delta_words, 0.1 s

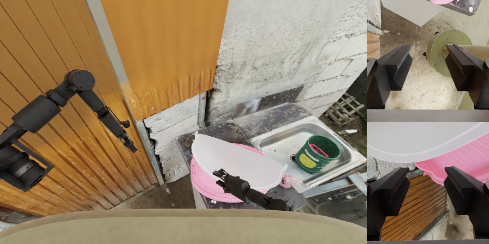R 169 850 380, -43 66 61, 35 75 -56, 42. L -228 642 433, 37 92 -14, 50 -32 -80, 41. Base. Camera 1018, 0 74 67, 100 0 0

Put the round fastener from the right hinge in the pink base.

R right 0 tipaway 0 open 2 L right 0 open 2 B500502511
